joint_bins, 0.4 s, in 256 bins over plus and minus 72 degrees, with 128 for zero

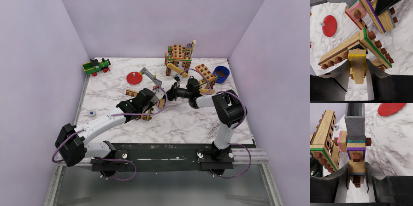R joints 22 109 48 45 -48 22, 357 -13 107, 31 93 -20, 74 -37 -56, 31. L joints -49 71 52 -23 -20 17, 275 101 171, 72 -29 -63, -64 -64 -43, 31. Camera -161 69 939, 48 -3 -87, -1 -100 2

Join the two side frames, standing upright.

131 124 125 129 129 128 0 128 127 127 129 129 129 0
